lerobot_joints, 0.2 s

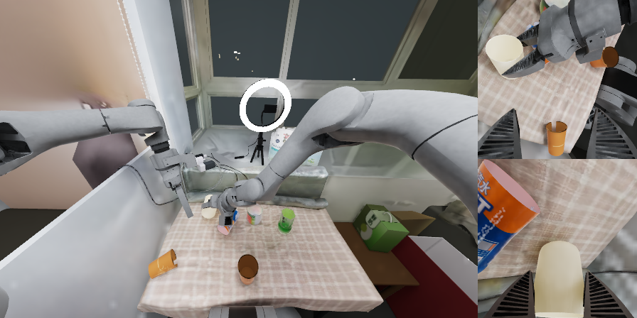R joints 58 1 -148 -105 -14 -28 9, 538 157 85, 48 49 -73, -35 87 35, 80. L joints -46 62 96 -108 -34 74 -78, 420 220 222, -21 -26 -94, -83 -46 31, 119. Base. Camera 37 24 668, 86 -2 -50, -1 -100 2
{"right_j1.pos": 57.7, "right_j2.pos": 1.5, "right_j3.pos": -147.7, "right_j4.pos": -104.8, "right_j5.pos": -14.2, "right_j6.pos": -27.8, "right_j7.pos": 9.2, "right_grip.pos": 67, "left_j1.pos": -46.4, "left_j2.pos": 62.1, "left_j3.pos": 95.9, "left_j4.pos": -107.7, "left_j5.pos": -33.5, "left_j6.pos": 74.3, "left_j7.pos": -78.1, "left_grip.pos": 99, "forward.pos": 0.0, "left.pos": 0.0, "turn_left.pos": 0.0}

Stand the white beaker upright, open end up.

{"right_j1.pos": 59.4, "right_j2.pos": 5.8, "right_j3.pos": -149.9, "right_j4.pos": -105.1, "right_j5.pos": -17.5, "right_j6.pos": -29.6, "right_j7.pos": 11.5, "right_grip.pos": 65, "left_j1.pos": -46.4, "left_j2.pos": 62.1, "left_j3.pos": 95.9, "left_j4.pos": -107.7, "left_j5.pos": -33.5, "left_j6.pos": 74.3, "left_j7.pos": -78.1, "left_grip.pos": 99, "forward.pos": 0.0, "left.pos": 0.0, "turn_left.pos": 0.0}
